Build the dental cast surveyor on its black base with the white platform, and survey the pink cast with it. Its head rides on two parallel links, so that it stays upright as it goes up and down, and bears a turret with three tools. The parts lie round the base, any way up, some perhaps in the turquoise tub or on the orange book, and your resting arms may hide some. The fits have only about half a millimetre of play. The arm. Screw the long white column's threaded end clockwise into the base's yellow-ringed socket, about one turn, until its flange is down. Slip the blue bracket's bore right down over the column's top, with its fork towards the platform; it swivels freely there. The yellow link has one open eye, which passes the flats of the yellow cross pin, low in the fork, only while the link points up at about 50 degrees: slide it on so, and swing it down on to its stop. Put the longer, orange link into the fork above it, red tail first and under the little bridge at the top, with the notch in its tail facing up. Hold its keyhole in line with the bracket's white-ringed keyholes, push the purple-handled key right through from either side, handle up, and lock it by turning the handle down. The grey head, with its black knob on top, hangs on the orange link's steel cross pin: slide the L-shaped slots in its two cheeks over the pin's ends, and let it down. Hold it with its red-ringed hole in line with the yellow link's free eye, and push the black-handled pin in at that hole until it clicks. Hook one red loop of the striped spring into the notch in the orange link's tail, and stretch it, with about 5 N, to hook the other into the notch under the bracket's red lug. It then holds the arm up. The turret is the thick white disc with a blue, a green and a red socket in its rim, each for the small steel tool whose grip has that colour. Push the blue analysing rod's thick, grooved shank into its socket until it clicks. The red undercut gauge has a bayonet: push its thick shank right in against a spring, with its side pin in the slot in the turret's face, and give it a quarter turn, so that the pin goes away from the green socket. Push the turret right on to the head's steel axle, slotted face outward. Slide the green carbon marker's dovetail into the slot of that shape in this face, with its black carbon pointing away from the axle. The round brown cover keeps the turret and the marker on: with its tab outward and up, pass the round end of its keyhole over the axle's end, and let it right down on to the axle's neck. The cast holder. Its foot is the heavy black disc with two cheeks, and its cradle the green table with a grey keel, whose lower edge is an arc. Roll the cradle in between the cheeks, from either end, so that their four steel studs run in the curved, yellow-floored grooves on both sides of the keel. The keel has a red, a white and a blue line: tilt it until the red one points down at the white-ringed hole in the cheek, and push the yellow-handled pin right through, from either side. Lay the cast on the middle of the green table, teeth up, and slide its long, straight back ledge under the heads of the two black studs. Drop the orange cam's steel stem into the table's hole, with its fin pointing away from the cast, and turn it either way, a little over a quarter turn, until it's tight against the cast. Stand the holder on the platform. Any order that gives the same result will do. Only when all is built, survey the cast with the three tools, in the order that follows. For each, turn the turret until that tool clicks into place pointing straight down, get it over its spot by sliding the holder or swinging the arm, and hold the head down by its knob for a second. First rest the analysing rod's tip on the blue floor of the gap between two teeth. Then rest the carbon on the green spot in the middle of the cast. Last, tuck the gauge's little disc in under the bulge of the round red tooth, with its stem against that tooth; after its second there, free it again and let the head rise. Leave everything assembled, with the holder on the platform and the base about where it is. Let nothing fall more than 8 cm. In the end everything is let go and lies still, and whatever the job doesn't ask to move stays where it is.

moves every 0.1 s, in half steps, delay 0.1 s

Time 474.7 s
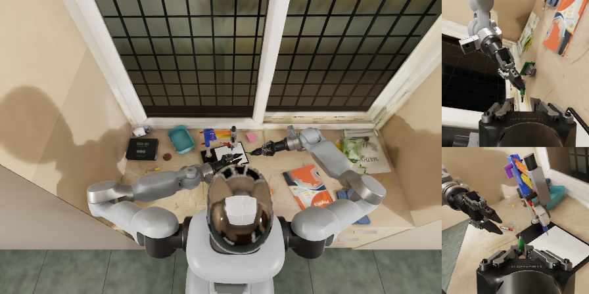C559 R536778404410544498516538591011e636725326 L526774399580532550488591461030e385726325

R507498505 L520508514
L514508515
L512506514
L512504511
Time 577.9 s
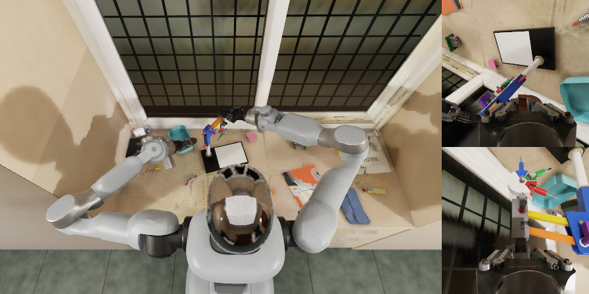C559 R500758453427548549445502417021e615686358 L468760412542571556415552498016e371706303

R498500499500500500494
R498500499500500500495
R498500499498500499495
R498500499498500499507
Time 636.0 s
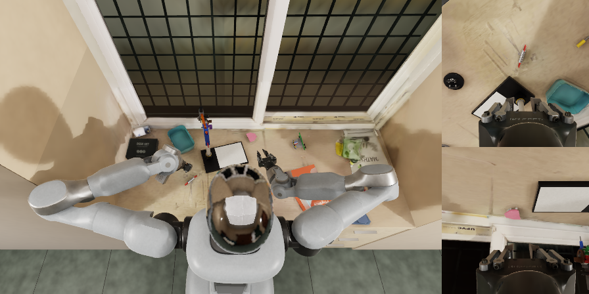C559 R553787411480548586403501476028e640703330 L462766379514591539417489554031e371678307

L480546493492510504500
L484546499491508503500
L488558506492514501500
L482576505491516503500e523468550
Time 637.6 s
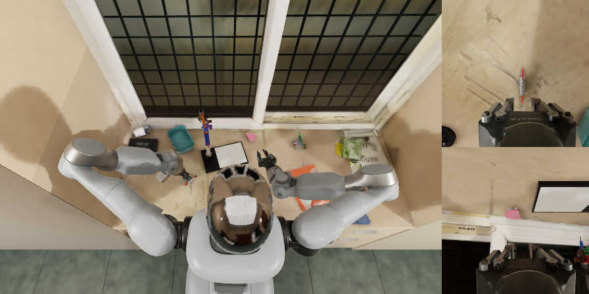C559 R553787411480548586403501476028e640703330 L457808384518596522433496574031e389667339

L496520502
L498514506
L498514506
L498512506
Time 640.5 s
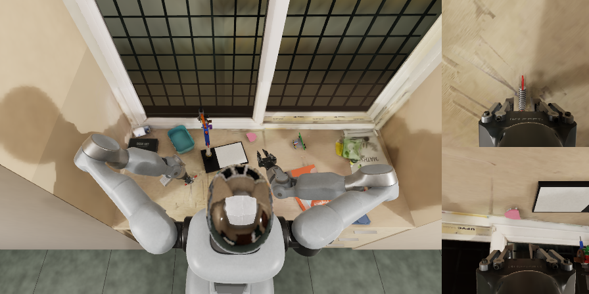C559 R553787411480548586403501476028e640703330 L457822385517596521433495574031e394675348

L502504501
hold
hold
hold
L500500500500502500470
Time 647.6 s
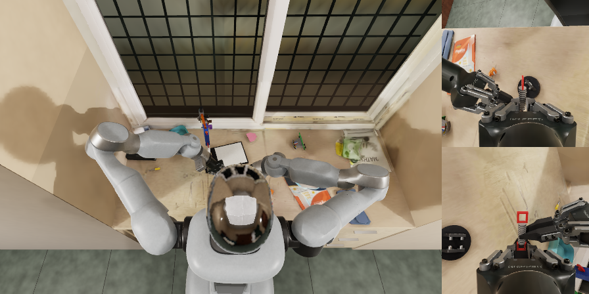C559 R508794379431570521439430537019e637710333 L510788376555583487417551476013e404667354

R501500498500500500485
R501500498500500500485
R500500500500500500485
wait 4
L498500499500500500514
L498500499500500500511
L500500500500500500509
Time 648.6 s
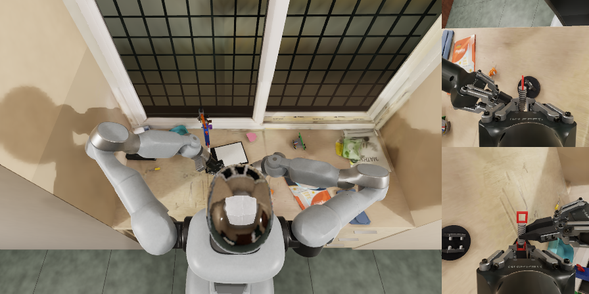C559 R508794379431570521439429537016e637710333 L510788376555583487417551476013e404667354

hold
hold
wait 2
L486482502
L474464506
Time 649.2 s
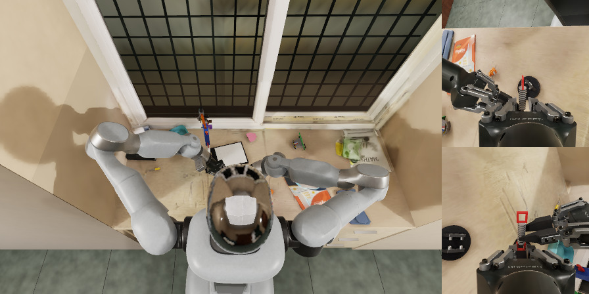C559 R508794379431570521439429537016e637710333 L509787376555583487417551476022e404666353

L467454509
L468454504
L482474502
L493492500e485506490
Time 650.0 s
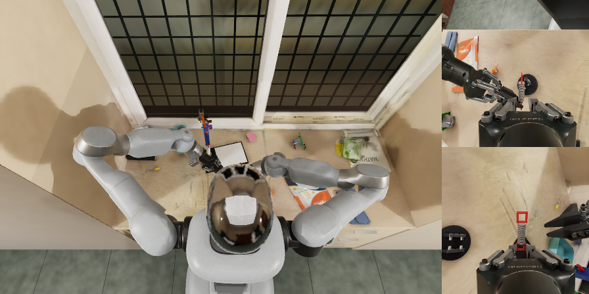C559 R508794379431570521439429537016e637710333 L503779378555583487417551476022e397663347

hold
L485494514498498499500
L468488531500496497500
L453484553497488493500
L448484557494482491500
L456488550494484491500e468526475
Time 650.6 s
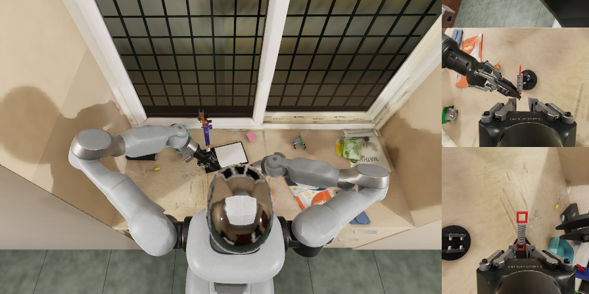C559 R508794379431570521439429537016e637710333 L497776384558580487421553471022e394665344

R489486509495508504490 L458488549494480488500e463534472
R476470517491518509490 L456486552490474483500
R478474514495512507490 L465490539492482490500
R479478505493514510490 L466492538492480490500
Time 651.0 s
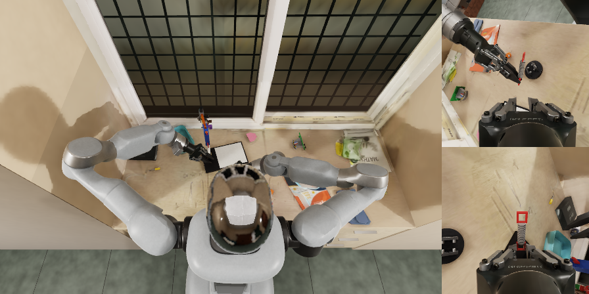C559 R505791381431568524445429544016e636711334 L489773393567574492431558457022e387670338

R480476508490526515490 L463486542490474483500e471532472
R477474506487530518490 L449490552488470482500e467542467
R479476502487530518490 L451488553488470482500
R482478505487530518490 L451484556488470482500
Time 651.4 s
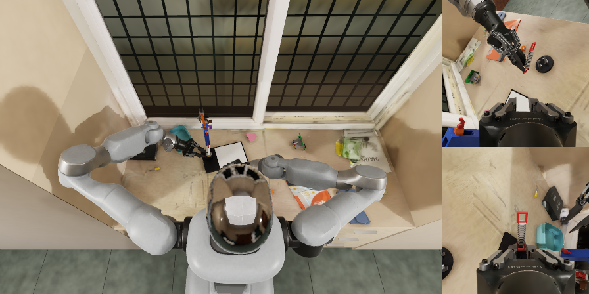C559 R501786383430563532462428558016e636714333 L481771402576565499447561441022e383675333

R482478502487530518490e497538483 L447486555488472482500
R488486499493518510490e498528486 L462494534492482490500e485528482
R486488495493514510490 L460496536495486494500e487532484
R488484504491520513490 L460484547495484489500
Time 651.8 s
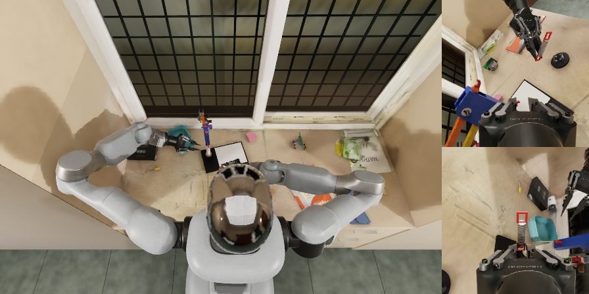C559 R498782385430559540480430568016e635720331 L472768410582557507464561430022e380680330

R486486500492518511490 L456486550496484492500
R486484500491522513490 L456490542496490495500
R484482501487528518490 L460490540498494496500e497534498
R481482499487530518490 L471494531
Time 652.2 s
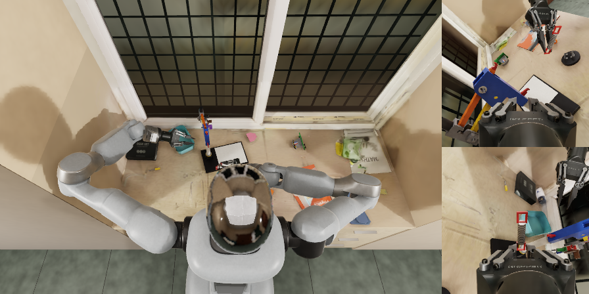C559 R496779386433556548498434575016e634724329 L465765418584553512472560425022e379683330

R482482502487530518490 L488496514
R481480499486528520490
R484482501487530518490
R483482503489530516490e476454573 Le494518491
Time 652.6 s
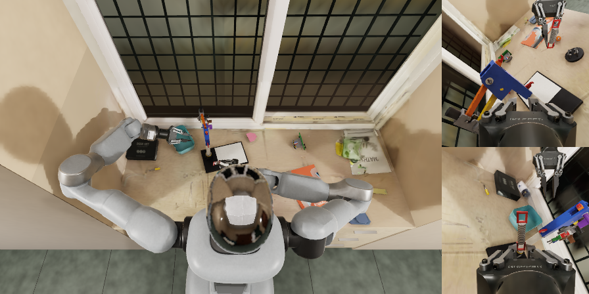C559 R493776388438553558525444579016e630731329 L462765421584552513474561425022e379687329

R485482504491528513490 Le494522491
R483482503489528516490
R482482502489528519490
R483484503489530519490
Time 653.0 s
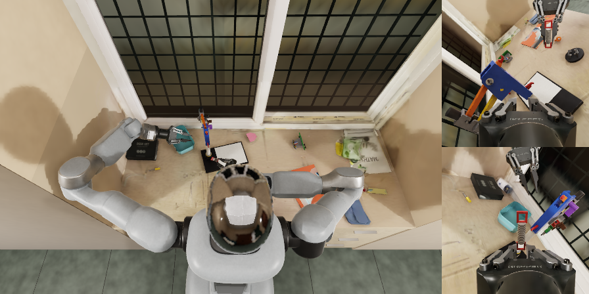C559 R491772391446551567549454574016e624729340 L462765421584552513474561425022e378689328

R483486500487530518490e454540517
R481482503487530518490e449534521 Le497516493
R481482506487528518490 Le496520492
R484486509487530518490
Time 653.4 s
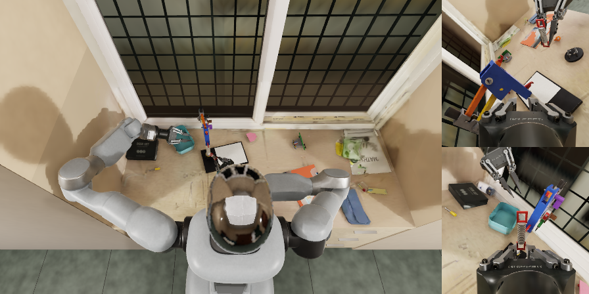C559 R488769393456552573569468564016e615737342 L462765421584552513474561425022e378690328

R486488510487532518490
R483488510486530520490e440520526
R484488513486530520490e442504535
R486484520490530515490
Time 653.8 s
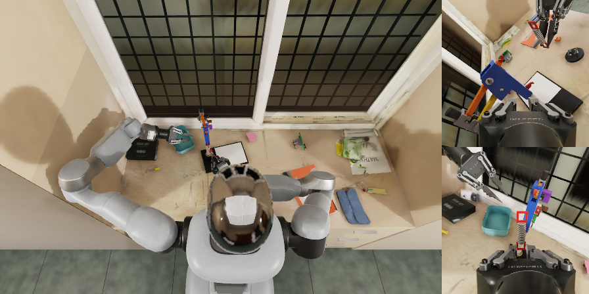C559 R486766395466554577586484549016e603747343 L462765421584552513474561425022e378692327

R483490517489530516490 Le497516493
R481494528489530516490 Le497520493
R483500535488526514490
R493524520482524515490
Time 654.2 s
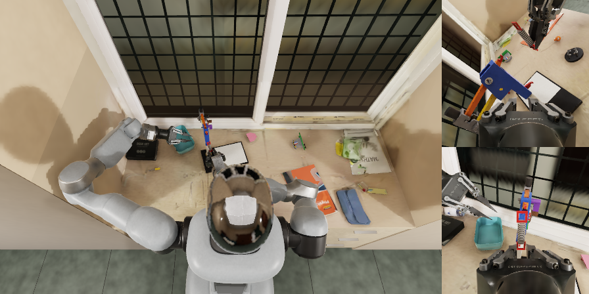C559 R483762402475555580594495533016e588759337 L462765421584552513474561425022e377694326

R497516522490512508490
R495508521
R497502522
R496502517e518472544 Le498514496
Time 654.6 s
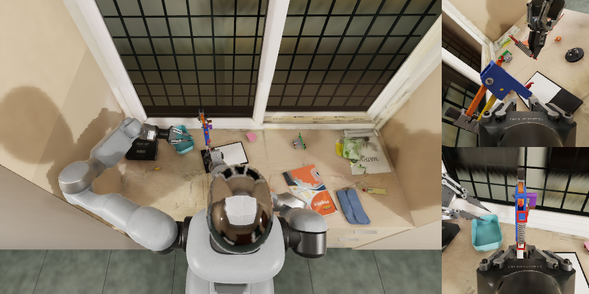C559 R483765406479559578597501525016e577768327 L462765421584552513474561425022e377694326

R494502513e524466553 Le499516494
R502500518
R500504514
R498506513e517470539
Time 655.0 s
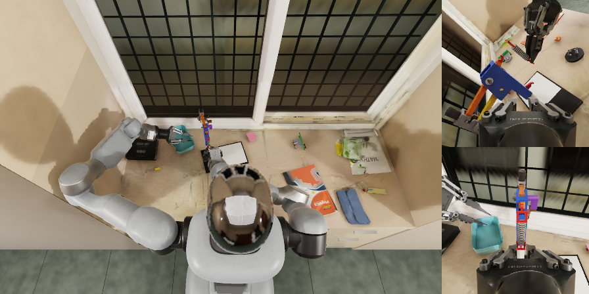C559 R481765409479559578597502525016e580763334 L462765421584552513474561425022e377696326

R500504510e523462548
R506498509
Le500510497
Le500510497
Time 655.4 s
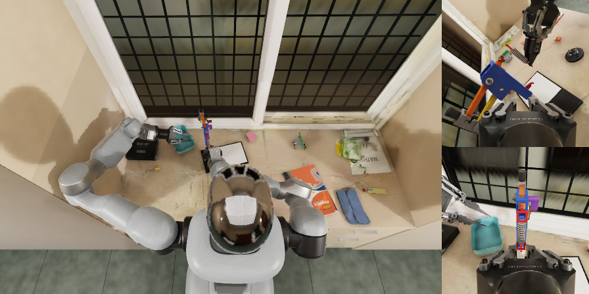C559 R481765410478559578597502525016e582759339 L462765421584552513474561425022e377696326

hold
hold
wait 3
R498500506498502499490
R498502510
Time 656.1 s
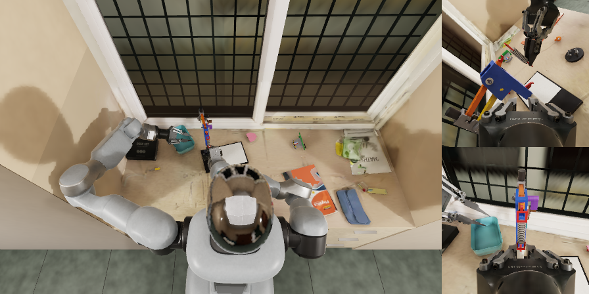C559 R481766410479559578597501525016e583759339 L462765421584552513474561425022e377697325

R494500513498504499490e492488519
R494500513e480506498
R492498511498502499490e460530470
R495502511497504498490
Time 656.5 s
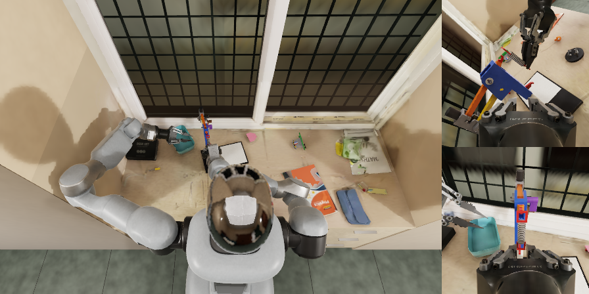C559 R481766413482560578597500523016e579760339 L462765421584552513474561425022e377697325

R493506503
R495506497e497500500
Re513488516
Re515486520
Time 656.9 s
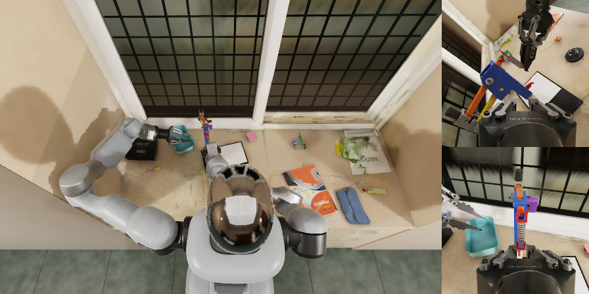C559 R481766414483561577598499521016e572766332 L462765421584552513474561425022e377697325

R496498499e515486520
R496498499e515486520
Re517486521
Re518486520
Re518484520
R499502502
R499502504500500503490
R497504508e528474534
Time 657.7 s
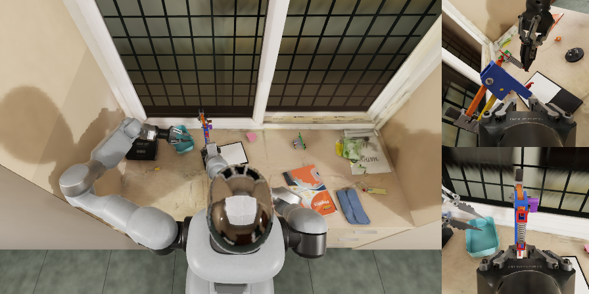C559 R480766414483561578598500522016e572766332 L462765421584552513474561425022e377697325

R499506512e533466547
R505500518
R500502514
R500508507e521472532
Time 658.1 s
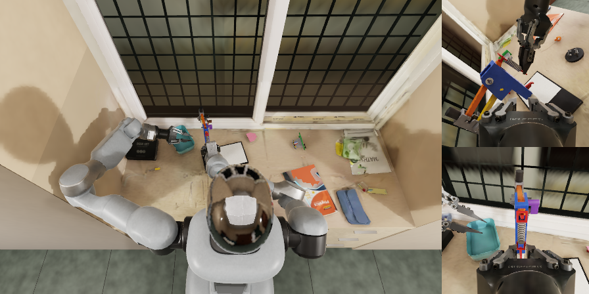C559 R480767416482561578598501521016e576761338 L462765421584552513474561425022e377697325

R500512503e529464539
R505508503
R503512500
R501516498e521472527
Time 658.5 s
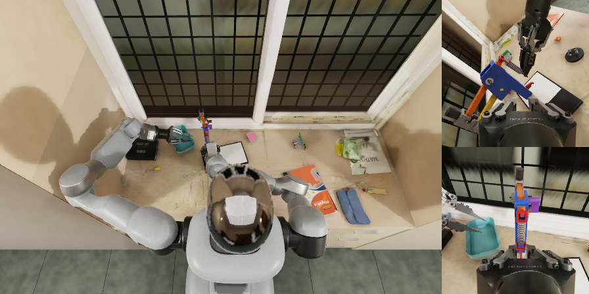C559 R479769417482561578598501521016e579757343 L462765421584552513474561425022e377697325

R502520497497500498490e525464534
R505522496496498495490
R507526497
R508530496494500498490e516480516
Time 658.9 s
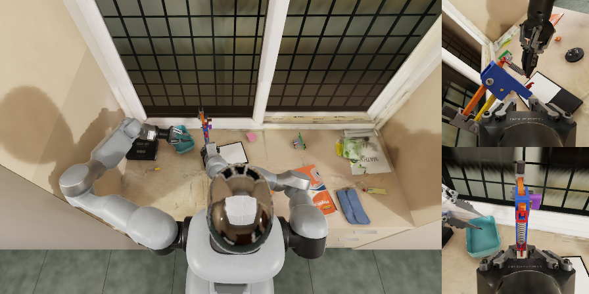C559 R479770416482561577598501522016e581753347 L462765421584552513474561425022e377697325

R506532495494500498490e515474520
R507526497
R503526495495500497490
R503522495
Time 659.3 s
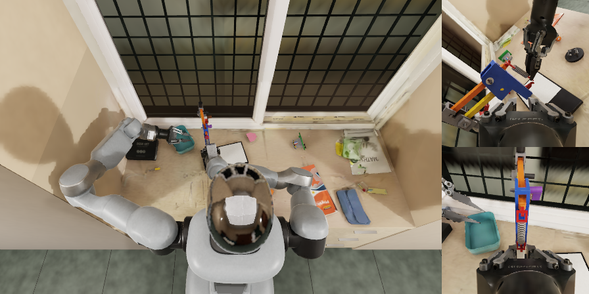C559 R480774416482563576598501522016e583750349 L462765421584552513474561425022e377697325

R503520495e508482513
R502522494e511480515
R507522497497500498490
R507522497
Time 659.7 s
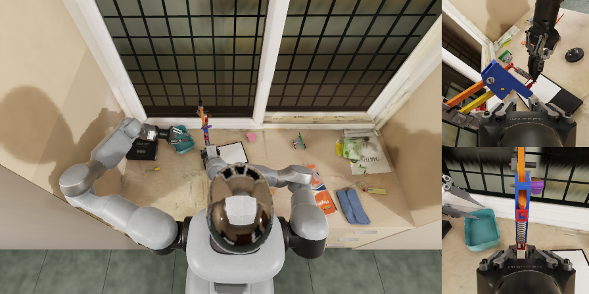C559 R479776415483564575598501522016e584748351 L462765421584552513474561425022e377697325

R504518498498500499490
R504520498
R504522498500500500490
R507520497e510492502
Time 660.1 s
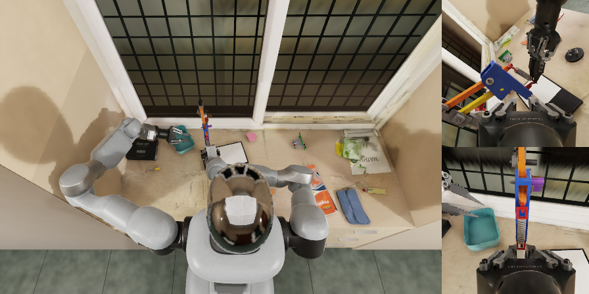C559 R479777415483563575598501522016e584747351 L462765421584552513474561425022e377697325

R508516496e508492506
R507512497
R504510498
R502510497
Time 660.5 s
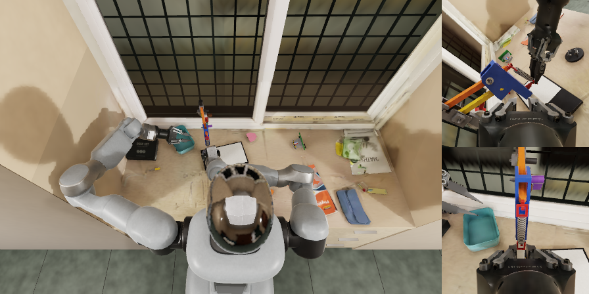C559 R480778415483563576598501521016e585747352 L462765421584552513474561425022e377697325

R502512497
R502512497
R502510497
R502510497
R502510497
R502510497
R502510497
R504508498
R504506498
R503504500
R501504498
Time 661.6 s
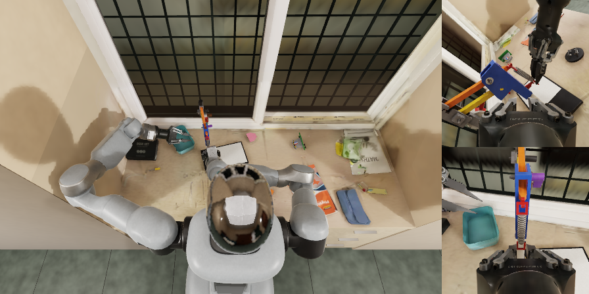C559 R480779415483564575598501522016e585747352 L462765421584552513474561425022e377697325

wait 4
R500500503503500500490
R499496504506500502490
R500496507506500502490
R501498506506500502490
R498498506509500501490
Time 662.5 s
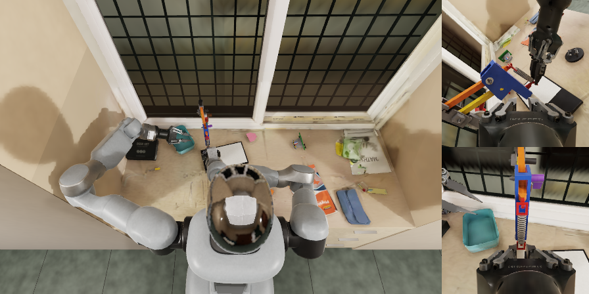C559 R480779416482561577598501522016e586747351 L462765421584552513474561425022e377697325

R499500504507500500490
R499502504506500502490
R500500507508502503490
R500500507507502500490
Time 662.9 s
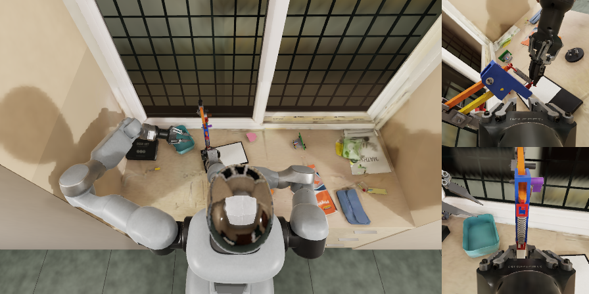C559 R479778417481557580598501522016e586747351 L462765421584552513474561425022e377697325

R498500506507500500490
R498496503
R498494499
R500492500
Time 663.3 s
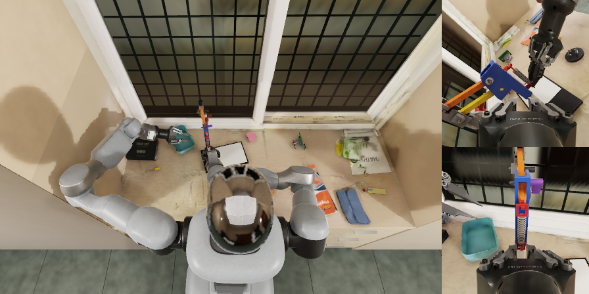C559 R479778418482553583598501521016e586748350 L462765421584552513474561425022e377697325

R500490500e499508492
R500492500e499508492
R500494500
R500494500
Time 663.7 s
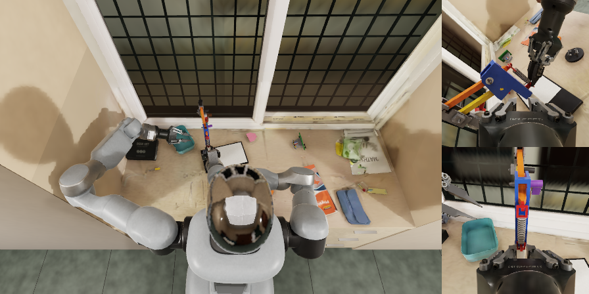C559 R479778418482553583598501521016e586749350 L462765421584552513474561425022e377697325

R499494502
R500496500
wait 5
R499498502500500500514
R499498502500500500509
R500498500500500500507
R499494502
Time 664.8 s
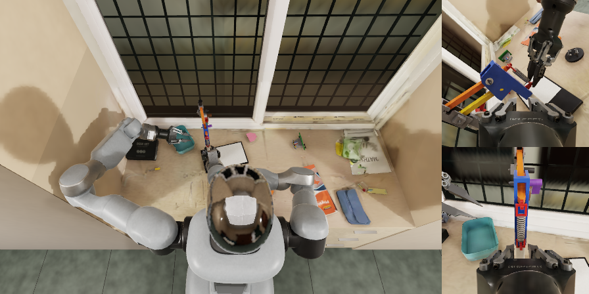C559 R479778418482554582598501521024e586749349 L462765421584552513474561425022e377697325

R498494503
R498494503
R498494503
R499494502
R499494502
R499494502
R499494502
R498494503
R499494502
R499496502
R497496500
R499496502
R499496502
R499496502
R499496502
R499496502
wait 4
R507478466499498504500
R513456433498496506500
R515446413497494508500
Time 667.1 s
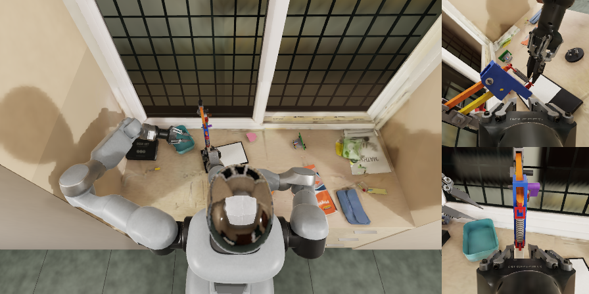C559 R481775414481553583598502521025e587750348 L462765421584552513474561425022e377697325

R513446412499494509500e519532459
R494432432499496504500e430644341
R471422451
R450458480494504505500e349608356
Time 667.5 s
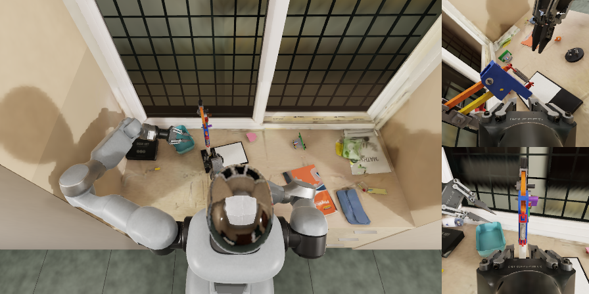C559 R481760401476550583596502526025e584760336 L462765421584552513474561425022e377697325

R442494510495506504500
R454506524
R475532519501500496500
R492560519
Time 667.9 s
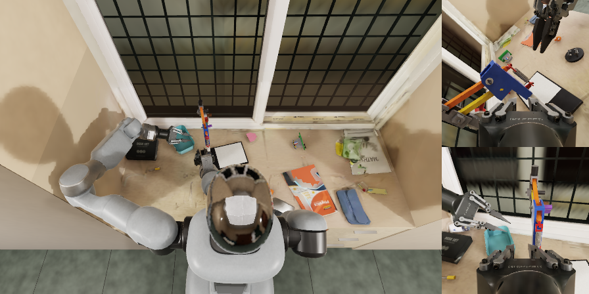C559 R472757401477551583597504524025e564772321 L462765421584552513474561425022e377697325

R501578520501500496500e553482532
R509580519502500494510e558480536
R515576518505500493510
R516578511501500496507
